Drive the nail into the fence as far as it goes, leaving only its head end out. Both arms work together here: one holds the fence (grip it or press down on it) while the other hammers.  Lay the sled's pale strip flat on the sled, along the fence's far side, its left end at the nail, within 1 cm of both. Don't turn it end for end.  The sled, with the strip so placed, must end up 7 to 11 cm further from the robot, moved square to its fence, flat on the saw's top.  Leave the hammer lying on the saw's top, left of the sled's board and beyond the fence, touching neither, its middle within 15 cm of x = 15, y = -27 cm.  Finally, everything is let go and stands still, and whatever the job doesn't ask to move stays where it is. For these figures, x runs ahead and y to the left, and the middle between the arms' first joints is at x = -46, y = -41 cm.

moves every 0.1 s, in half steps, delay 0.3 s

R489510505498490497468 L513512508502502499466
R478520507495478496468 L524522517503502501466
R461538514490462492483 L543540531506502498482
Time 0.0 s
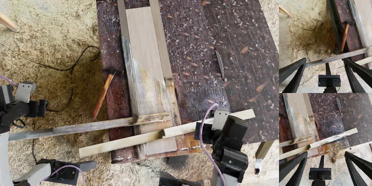C573 R570708278508587548599498487089 L395710306507589546599499486090

R451550517488452489500 L556542544512504499500
R443556522487444487500 L560544553516502499500
R444558524485442486500 L559538559519500496500
R446556524485440486500 L558538564522500497500
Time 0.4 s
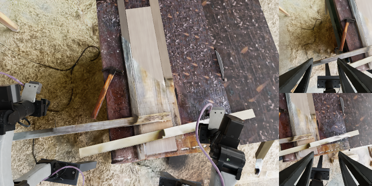C573 R567711279505588546600495498058 L400716308509590543599499483057

R447556522487440485500 L558538567521500495500
R446556520487440485500 L562542569519500496500
R445558518487440485500 L563544571519500496500
R446558520484440484500 L563544568519500496500
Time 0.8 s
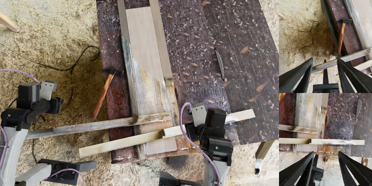C573 R558719283498592540596490527058 L410726313511588546598499479057

R447560519484440484500 L565542567519500496500
R449560518484440484500 L565542567519500496500
R448560516484438484500 L566542569521502495500
R447558514484438484500 L565544567520502494500
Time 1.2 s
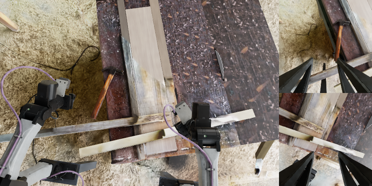C573 R549728287493594532582487556058 L420736321513586549597499476057

R446560513483438485500 L567542566520502494500
R447558512484440487500 L568542565520502494500
R449554513485440486500 L570542564518502495500
R448548516485438486500 L570544564518502495500
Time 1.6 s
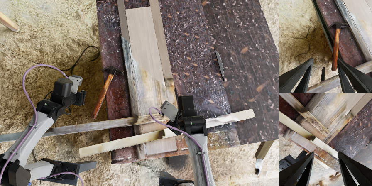C573 R539738291492597521557487581058 L431747329515583553596499473057

R447546519487438485500 L570544564518502495500
R447546519485438486500 L570540564520502494500
R450548515485438486500 L571534565520502494500
R456544510485444486500 L568524565522502493500
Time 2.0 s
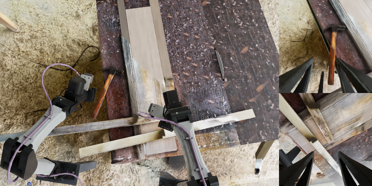C573 R531746294493599513533490594058 L440756335517582555596500470057

R461540507485448489500 L566514564522502493500
R472530502488460489500 L553498556522502493500
R481522496489468491500 L543490548519500492500
R490512490490480492500 L530482537515500494500
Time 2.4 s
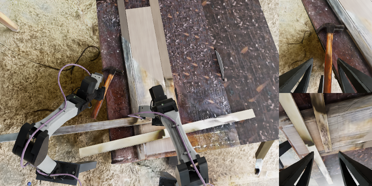C573 R522754299497600506504494600058 L449767341519580557595501468057

R497504488491488497500 L523480530514500495500
R501502487491494497500 L519480524511498495500
R502502484491496497500 L516482520509500496500
R503504483491496497500 L514486517508500497500
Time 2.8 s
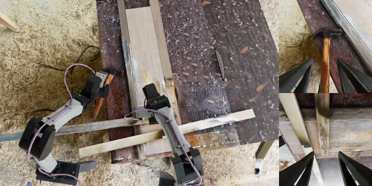C573 R519757301500600504489496599058 L453769345520577560594501467057

R503504483491496497500 L516486516508500497500
R503504483491498497500 L512488514506500498500
R501502487492498498500 L508492509
R502502492 L503496505
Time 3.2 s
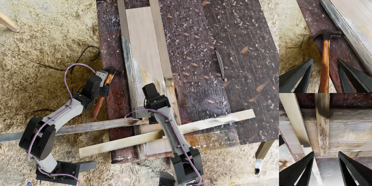C573 R519757301500600504488496599058 L454768346521576562594501467057

R499500496
hold
hold
hold
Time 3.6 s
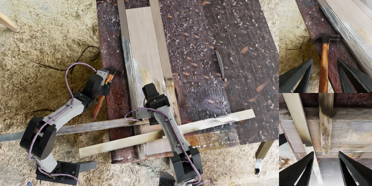C573 R519758299501600500487500599058 L455766348522574564594501467057

hold
R496530501 L503526512500504500500
R494560502 L507552524500506500500
R493562500 L506552523500508500500
R492572503 L505552521499508498500
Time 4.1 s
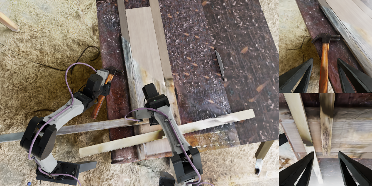C573 R519758299501600500486501599058 L455767348521574564595501467057

R490566510 L505534521503508498500
R491566508507502503500 L504528527505508497500
R493550507507502503500 L499518520503506498500
R493542507505502504500 L497514517
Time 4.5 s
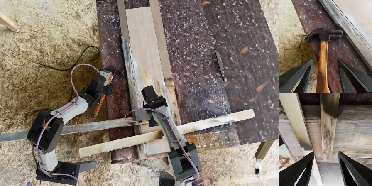C573 R519766298502600498486503599058 L457777350522576561594501465057

R492536510507504503500 L497508514
R495538506 L497510514
R496538501 L495514511
R498532501 L494514509
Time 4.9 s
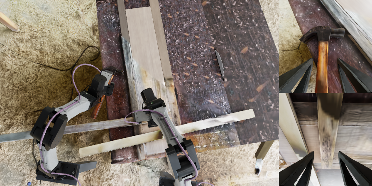C573 R518773299502600499485501599058 L458781352523575562593501464057

R498528501 L494510509
R498528501 L492508510
R499530498 L492508510
R499528498 L491508508
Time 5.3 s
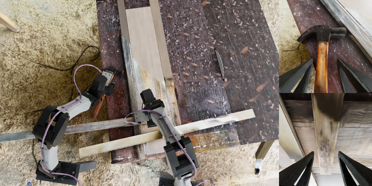C573 R517777299501600500485500599058 L458783353523575562593501464057

R499520496 L493506507
R501514497 L492502506
R502510496 L492502506
R502510496 L492502506
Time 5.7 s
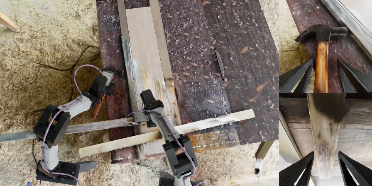C573 R517780300501600500485500599058 L458784353524575562593501464057

R501510494 L492502506
R502508496 L492502503
R501506497 L496502501
hold
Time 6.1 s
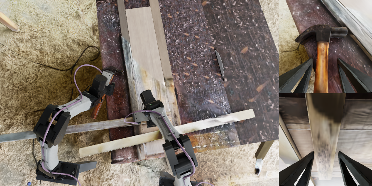C573 R517781300501600501486499599058 L458784354524574562593501463057

hold
hold
hold
R500498500498500501460 L499502498500500500460
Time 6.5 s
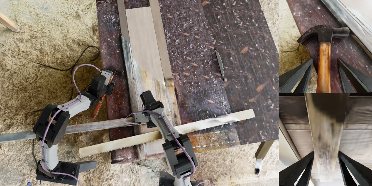C573 R517782299501600501487499599058 L457784354525574562593501463057

R500498500498500501460 L499502498500500500460
R499498498498500501460 L499502498500500500462
R501498497497498499460 L501502497500500500474
R501498497497498499460 L501502497499500498474
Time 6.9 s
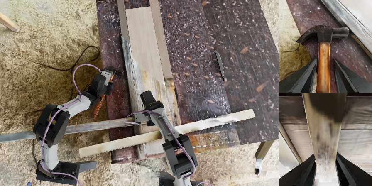C573 R517782299501600501487499599040 L457784354524574563593501463027

L501502497500500500474
hold
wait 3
L498472497
L493442497
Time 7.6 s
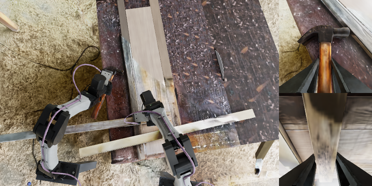C573 R517782299501600501487499599040 L457784354524574563593501463027

L488392496
L482344495
L456316499501510502490
L432294515508520502490
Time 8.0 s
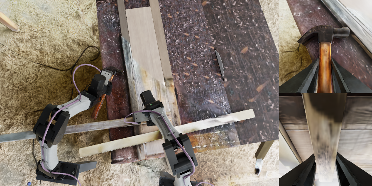C573 R517782299501600501487500599040 L457784353524575561593501463027

L401314522513534501490
L379344522515544504490
L371380513514556507490
L375406501510564510490
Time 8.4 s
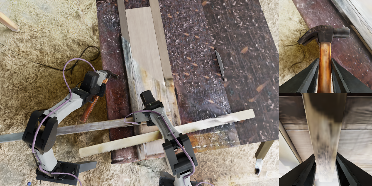C573 R517782299501600500487500599040 L447774347522585548591500458028

L383414492508572509490
L389410493510576508490
L391414497511578505490
L389430493506578505490
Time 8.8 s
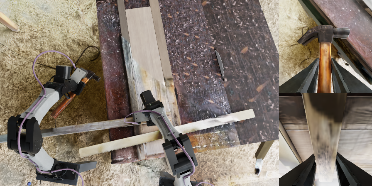C573 R517782299501600500487500599040 L420769345524590536582501443028

L386452481500576507490
L384464468493576507490
L385468452490574507490
L386468447487574506490
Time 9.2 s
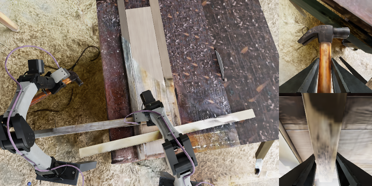C573 R517782299501600500487500599040 L396764344525593526562505421028

L408486415489564505490
L428504387489556505490
L474516370488542501490
L505512373493530497490
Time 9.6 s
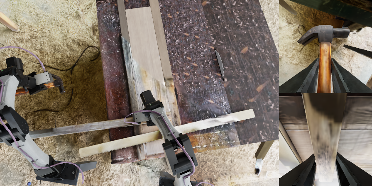C573 R517782299501600500487500599040 L372767341523596513535504406028

L517480415505520497490
L520460455515514497490
L512448489517508496490
L509450496514504495490
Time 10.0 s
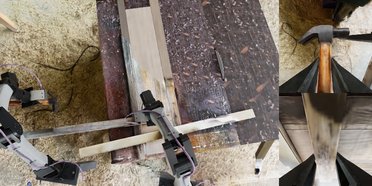C573 R517782299501600500487500599040 L365779320523597496518492402028

L513450494507502493490
L517450489504500492490
L520450486502500492490
L519448485500500490490
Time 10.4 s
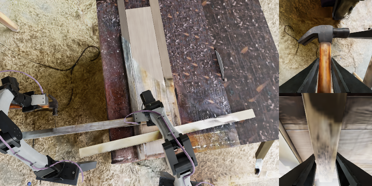C573 R517782299501600500487500599040 L365779318520598501514498401028

L519452485500500490490
L520464484498500489490
L517478486496500491490
L513490491494500492490
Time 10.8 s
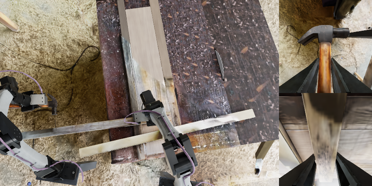C573 R517782299501600500487500599040 L364777319520598503513501401028

L507496495
hold
L499502503
L499504503
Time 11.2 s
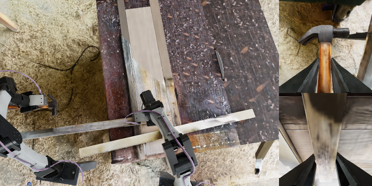C573 R517782299501600500487500599040 L367773316524597502513498401028

L498506501
L498506501
L500506500
L500506500
L500506500
L500506500
L500506500
L490502577
L479498654
L482498643
L500498582
